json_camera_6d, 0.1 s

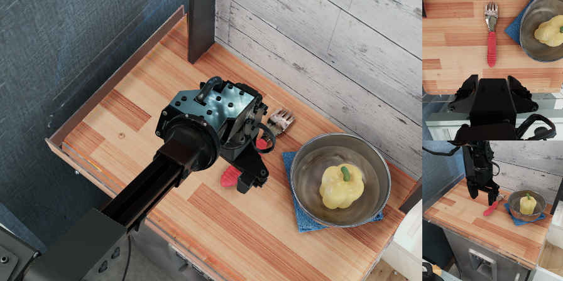R 17 27 717, -1 38 93, 77 60 -23, 50. Camera 771, 0 -38 -92
{"arm": {"position": [0.017, 0.027, 0.717], "rotation": [0.641, -0.708, 0.296, 0.767, 0.598, -0.231], "gripper": 0.050}}

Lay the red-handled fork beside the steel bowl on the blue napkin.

{"done": true}
